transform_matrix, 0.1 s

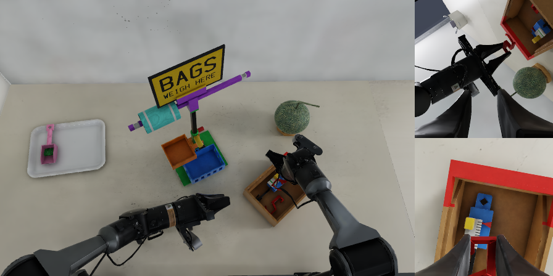R 314 -261 129, 22 -13 -97, -65 -76 -4, 23. L 207 -51 227, 30 -92 -27, 43 38 -82, 24. Camera -2 -7 1046, 43 -1 -90, -2 -100 0
right matrix: 0.731 -0.646 0.219 0.314 -0.634 -0.762 -0.130 -0.261 0.251 -0.044 -0.967 0.129; gripper: 0.023
left matrix: -0.851 0.433 0.298 0.207 -0.129 0.377 -0.917 -0.051 -0.509 -0.819 -0.265 0.227; gripper: 0.024

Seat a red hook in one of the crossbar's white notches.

right matrix: 0.778 -0.513 0.363 0.303 -0.544 -0.839 -0.021 -0.208 0.316 -0.181 -0.931 0.160; gripper: 0.000
